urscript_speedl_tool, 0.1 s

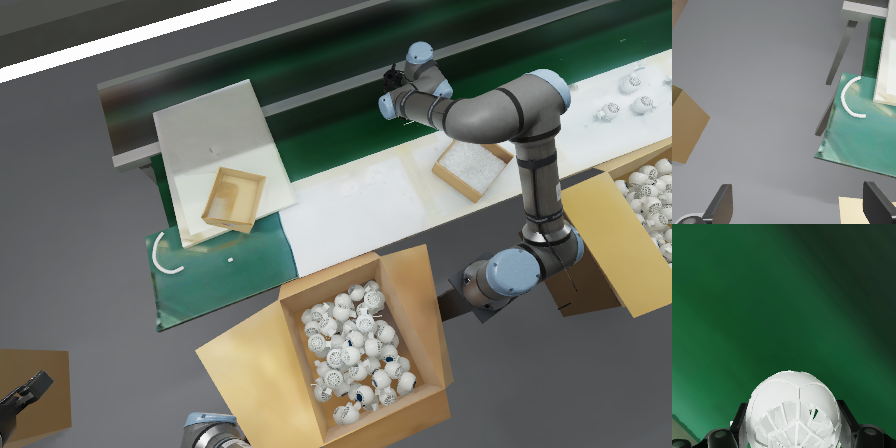R 259 1342 887, 1 100 0, 32 0 95, 61. L -589 834 -52, -28 87 40, 81 -1 59, 87. Camera 1379, 0 95 31, 100 0 0

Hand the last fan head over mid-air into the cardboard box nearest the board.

speedl(in_tool([-0.002, -0.003, 0.000, 0.00, 0.00, 0.00]), a=5) # right
rq_move(196) # right
speedl(in_tool([0.000, 0.000, 0.000, 0.00, 0.00, 0.00]), a=5) # left
rq_move(1) # left
